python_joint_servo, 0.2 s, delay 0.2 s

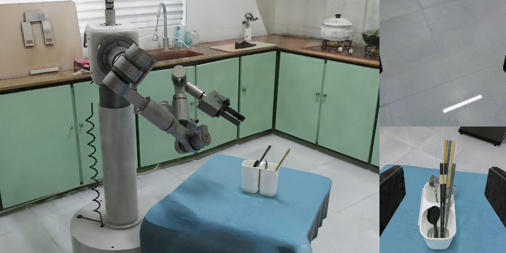R joints 138 -93 -134 -112 -42 128 44, 476 -298 316, 67 -58 -46, -64 -77 3, 60. L joints -81 -89 104 -96 19 41 -21, 565 427 -18, 75 2 -66, -1 -100 -4, 94. Torso joints 87. Base. Camera -255 -1910 930, 28 90 -34, 95 -30 0
right.servo_j([2.400, -1.623, -2.338, -1.962, -0.736, 2.236, 0.761])
right.gripper.move(0.060)
left.servo_j([-1.420, -1.552, 1.812, -1.676, 0.325, 0.716, -0.365])
left.gripper.move(0.094)
torso.move(0.087)
base.move(0.000, 0.000, 0.000)

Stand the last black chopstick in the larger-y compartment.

finish()
